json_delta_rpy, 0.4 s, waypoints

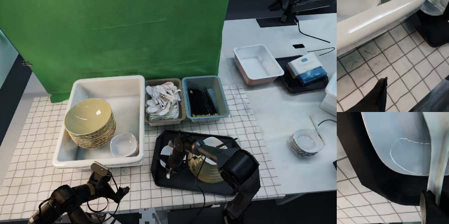R 188 -53 59, -17 29 -94, -42 -89 -20, 11. L 117 160 165, 38 -48 -79, -56 -80 21, 98. Camera -129 -47 990, 57 -2 -82, -7 -100 -3

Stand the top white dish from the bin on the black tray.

{"right": {"position": {"x": 0.7, "y": 0.3, "z": -5.1}, "rotation": {"roll": 0.0, "pitch": -0.1, "yaw": -0.1}, "grip": 0.00}, "left": {"grip": 1.00}}
